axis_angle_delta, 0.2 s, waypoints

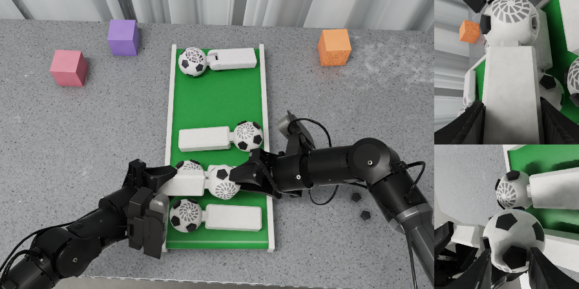R 255 -31 162, 8 80 -59, -15 -58 -80, 30. L 244 98 159, 61 -61 -51, -57 11 -81, 44. Camera -1 0 850, 42 2 -91, 3 -100 -1

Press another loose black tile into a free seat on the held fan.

right position: -0.2 -0.6 0.4; rotation: 0.40 -0.30 -0.87 0.8; gripper: 2.8
left rotation: -0.45 -0.34 -0.82 0.8; gripper: 0.0
